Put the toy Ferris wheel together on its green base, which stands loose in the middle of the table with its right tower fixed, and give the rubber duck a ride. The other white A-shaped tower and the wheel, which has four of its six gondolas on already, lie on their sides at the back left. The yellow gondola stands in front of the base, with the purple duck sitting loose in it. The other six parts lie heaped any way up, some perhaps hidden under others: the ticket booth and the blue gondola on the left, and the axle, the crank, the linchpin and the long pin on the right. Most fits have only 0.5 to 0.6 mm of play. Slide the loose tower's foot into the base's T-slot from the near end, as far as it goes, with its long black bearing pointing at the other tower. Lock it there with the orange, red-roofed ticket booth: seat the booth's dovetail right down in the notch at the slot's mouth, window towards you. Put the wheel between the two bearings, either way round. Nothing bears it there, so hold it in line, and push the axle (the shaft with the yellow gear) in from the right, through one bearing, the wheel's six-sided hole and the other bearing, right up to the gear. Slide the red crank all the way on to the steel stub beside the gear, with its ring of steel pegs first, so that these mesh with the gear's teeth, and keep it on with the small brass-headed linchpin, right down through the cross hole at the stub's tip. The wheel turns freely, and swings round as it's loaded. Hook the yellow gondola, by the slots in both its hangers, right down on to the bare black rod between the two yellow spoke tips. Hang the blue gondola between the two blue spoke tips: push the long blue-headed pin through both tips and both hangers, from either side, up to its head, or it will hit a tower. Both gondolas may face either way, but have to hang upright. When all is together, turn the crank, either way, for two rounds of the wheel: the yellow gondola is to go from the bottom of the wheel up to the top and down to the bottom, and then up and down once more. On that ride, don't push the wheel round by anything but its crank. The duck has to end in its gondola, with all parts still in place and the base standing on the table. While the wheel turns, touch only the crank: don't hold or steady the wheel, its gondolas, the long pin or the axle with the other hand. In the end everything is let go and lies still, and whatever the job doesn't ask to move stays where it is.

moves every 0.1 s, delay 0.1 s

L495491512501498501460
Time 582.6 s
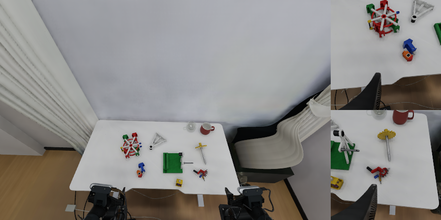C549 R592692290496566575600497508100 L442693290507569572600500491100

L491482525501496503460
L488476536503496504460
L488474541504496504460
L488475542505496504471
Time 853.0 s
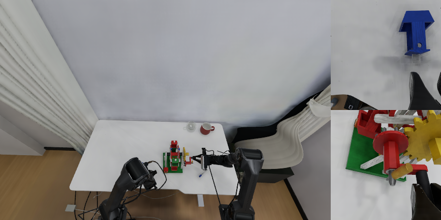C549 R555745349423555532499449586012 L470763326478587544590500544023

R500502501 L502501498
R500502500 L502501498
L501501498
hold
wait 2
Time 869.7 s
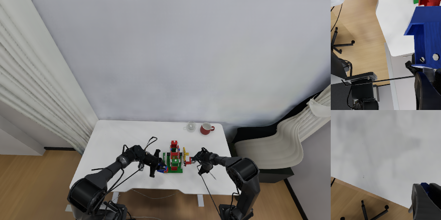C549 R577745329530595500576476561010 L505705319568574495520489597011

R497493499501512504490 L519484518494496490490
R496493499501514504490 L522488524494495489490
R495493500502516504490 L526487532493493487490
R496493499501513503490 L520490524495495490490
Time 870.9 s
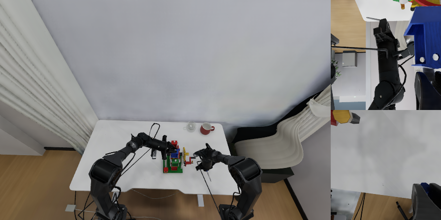C549 R575744329520598494594482529010 L521700341585552499502500600011

R496493500501509503490 L505504507499499497490
R497493500500508503490 L504503507499499497490
R497493500500508503490 L504504507500499497490
R497493500500508502490 L504504508500499497490
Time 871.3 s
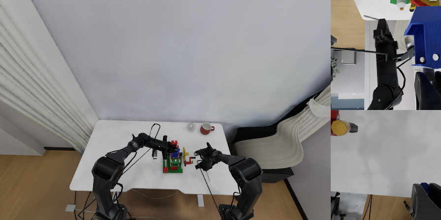C549 R574744329517598493596485522010 L522702343586550499501501600011

R497494500501506502490 L503502507
R498494499501504501490 L502500505
R498494499500503501490 L502497504
R498494499 L502496503
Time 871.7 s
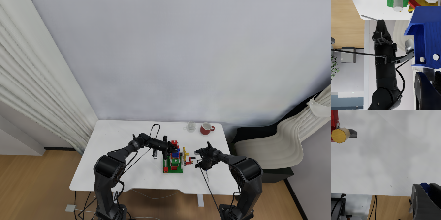C549 R573744329516598493597485517010 L523704344587549499501501600011

R499495499 L502497503
R499495499 L502497503
R499495499 L502497503
R499495499 L502497503
R499495499 L502497503
R499495499 L502497503
R499495499 L501498502
R499496500
R499498500
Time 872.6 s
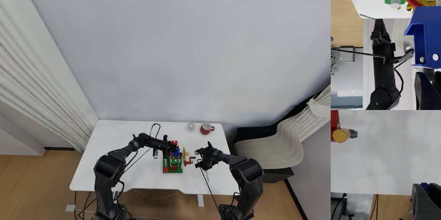C549 R573743329515599492598486516010 L523703344587549500500501600011

hold
hold
R498493501501505501490 L500506500
R497487503501510503490 L500512499
R495479505501516504490 L500517499
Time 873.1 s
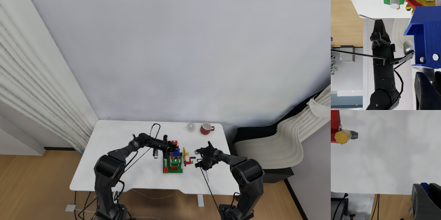C549 R573741330514599493598487513010 L523703345588548500500501600011

R494474505501519505490 L499521499
R492473504501522506490 L499522499
R491474503500522507490 L499522499
R490479503499523508490 L499521499
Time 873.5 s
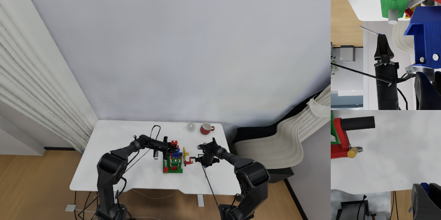C549 R571733332507599492599492491010 L523709345588548500500500600011

R489483503499522509490 L498520499
R489486504499522509490 L498514501
R488488505499522509490 L498508503
R488491507499522510490 L499504503
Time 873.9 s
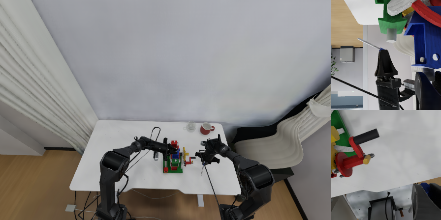C549 R567728333496600491594501466010 L523714346588548500500501600011

R488492509499522510490 L499502503
R488494510499522510490
R488494511499522510490
R489496512498523509490
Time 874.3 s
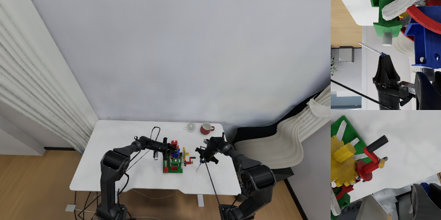C549 R564725335483598492582510444010 L523715347588548500499501600011

R489496514499523509490
R490498516498523509490
R491499517498522510490
R492499518498522510490
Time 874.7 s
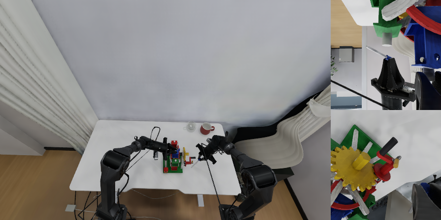C549 R561723339472596495564515425010 L523715347588548500500501600011

R493500518498523509490
R493499519498523509490
R494499520498523509490
R495499521497523509490
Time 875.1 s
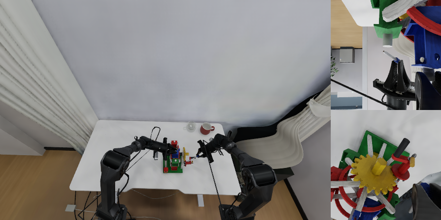C549 R558722343461592501542519411010 L523715347588548500500500600011

R497499522497523509490
R498498522497522509490
R499498520497521509490
R499500515498515506490
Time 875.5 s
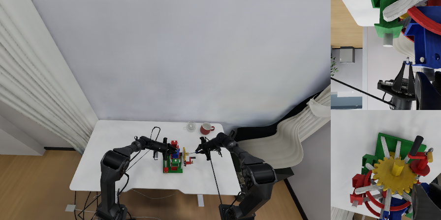C549 R557721349453588509517518403010 L523715347588548500500501600011

R496502511499510504490
R494503507500506502490
R492503506500504501490
R491503505500504501490
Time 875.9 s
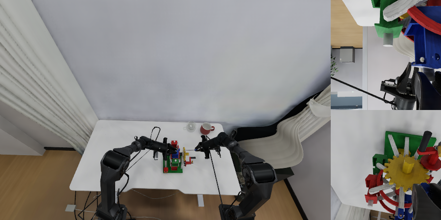C549 R557720352450586513505518402010 L523715347588548500500501600011

R490503504499503501490
R490503505499503501490
R493504504
R495504503
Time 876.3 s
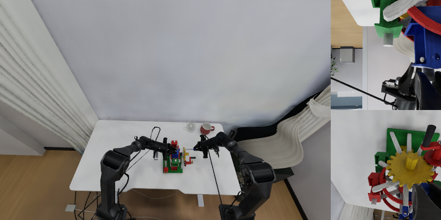C549 R554719353450585513502517401010 L523715347588548500500501600011

R497504503
R498504503
R498504503
R498504502
R498504502
R498504502
R499504502
R499504502
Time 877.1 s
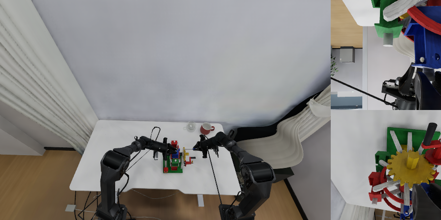C549 R554720353449585514501517401010 L523715347588548500500501600011

R499504502
R499503501
R499503501
R499503501
R499503501
R499503501
R499503501
R499502501
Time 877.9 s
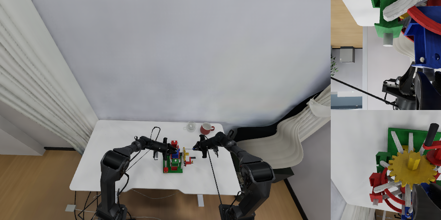C549 R553720353450585514501517401010 L523715347588548500500501600011

hold
hold
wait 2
L500500503
L500499505
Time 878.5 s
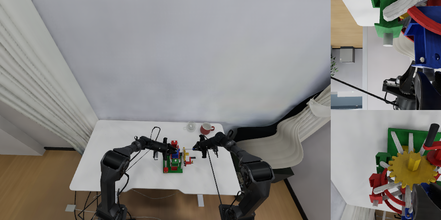C549 R553721353450585514501517401010 L523715347588548500500501600011

L500500505
L500500503
L500501502
L500501502
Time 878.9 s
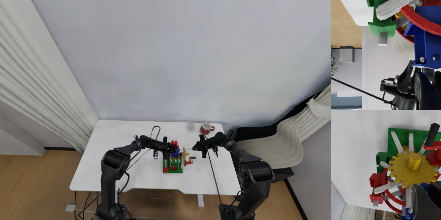C549 R553721353450585514501517401010 L523715348588548500500501600011

hold
hold
hold
hold
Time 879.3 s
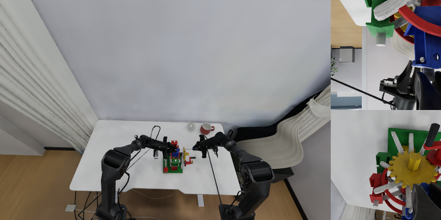C549 R553721353450585514501517401010 L523715349588548500500501600011

L500500501
hold
L500500502
L500500502
L500500503
L500500503
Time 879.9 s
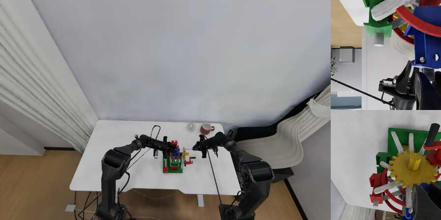C549 R553721353450585514501517401010 L523715349588548500500501600011

L500500503
L500500504
L500500505
L499500506
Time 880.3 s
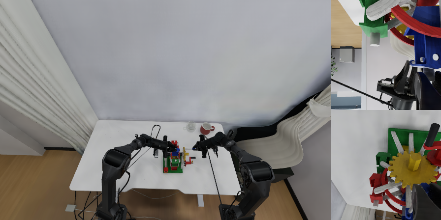C549 R553721353450585514501517401010 L523715351588548500500501600011

L499500506
L500500506
L500500503
hold
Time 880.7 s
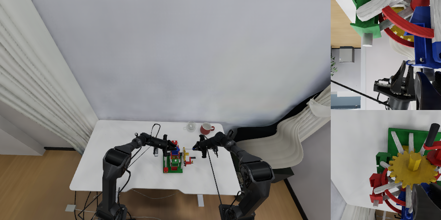C549 R553721353450585514501517401010 L523715353588548500500501600011

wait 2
R498500499
R495500499
R494501499
R493501499
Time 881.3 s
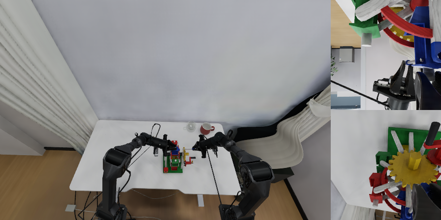C549 R552721353450585514501517401010 L523715353588548500500501600011

R494501500
R495501500
R497500500
R497500500
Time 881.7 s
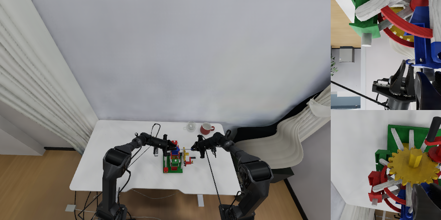C549 R550721353450585514501517401010 L523715353588548500500501600011

hold
hold
hold
hold
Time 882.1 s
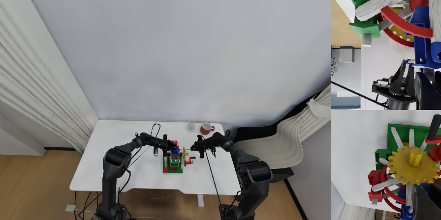C549 R550721353450585514501517401010 L523715353588548500500501600011

hold
R499500500
hold
R498500500
R498500500
R498500500
R496500499
R495501499
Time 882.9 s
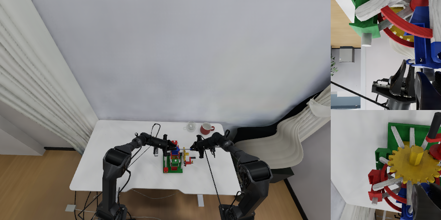C549 R549721353450585514501517401010 L523715353588548500500501600011

R496501500
hold
hold
hold
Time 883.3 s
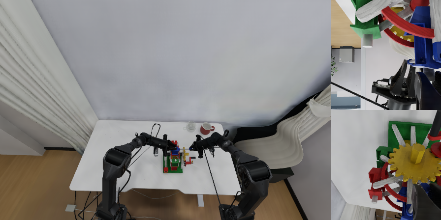C549 R548721353450585514501517401010 L523715353588548500500501600011

hold
L500500501
L500500502
hold
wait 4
